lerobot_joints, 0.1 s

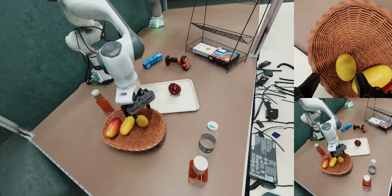R joints -21 19 -7 -118 8 137 -7, 522 -272 116, 1 4 -100, -43 -90 -4, 68. Camera 824 -542 635, -46 51 -73, 86 46 -21
{"j1.pos": -21.3, "j2.pos": 19.4, "j3.pos": -7.0, "j4.pos": -117.5, "j5.pos": 7.9, "j6.pos": 136.9, "j7.pos": -7.4, "grip.pos": 100}

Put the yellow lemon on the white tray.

{"j1.pos": -23.8, "j2.pos": 19.8, "j3.pos": -6.2, "j4.pos": -118.7, "j5.pos": 11.8, "j6.pos": 138.5, "j7.pos": -11.9, "grip.pos": 100}
